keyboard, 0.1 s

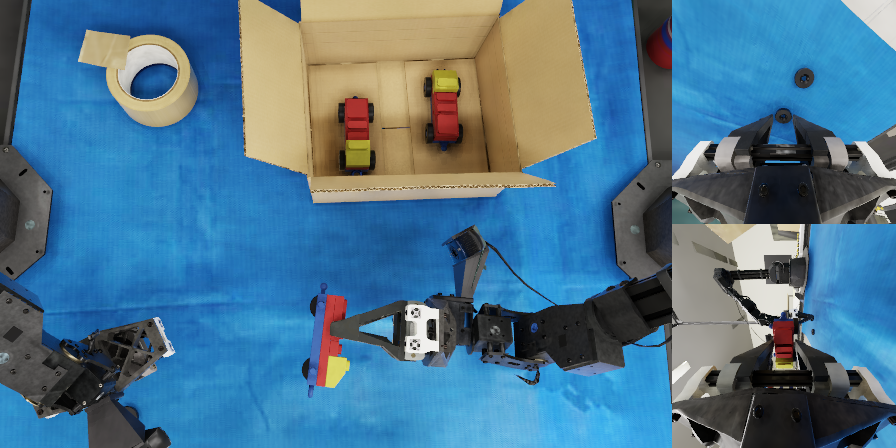R 23 651 29, -100 2 8, 2 100 1, 31. L -243 761 -11, -2 100 1, -88 -1 -47, 27. Camera 789, 2 98 21, 100 -2 0

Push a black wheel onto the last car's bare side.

R> x14 L> d5 r29 w1 q1 x11
